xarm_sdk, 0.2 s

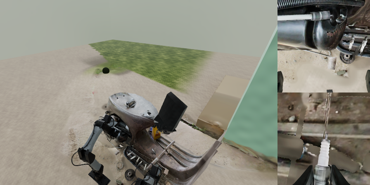R 292 -187 19, 57 10 -81, -1 -99 -13, 22. L 273 273 310, 48 -1 -88, -1 -100 1, 98. Camera -298 -414 1273, 71 48 -51, 56 -83 0
right.set_servo_cartesian([291.6, -187.3, 19.4, -170.7, -34.6, -5.8])
right.set_gripper_position(189)
left.set_servo_cartesian([272.6, 273.4, 309.7, 179.3, -28.9, -0.2])
left.set_gripper_position(850)

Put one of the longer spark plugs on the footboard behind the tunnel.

right.set_servo_cartesian([296.7, -194.6, 61.4, -170.3, -37.0, -6.0])
right.set_gripper_position(60)
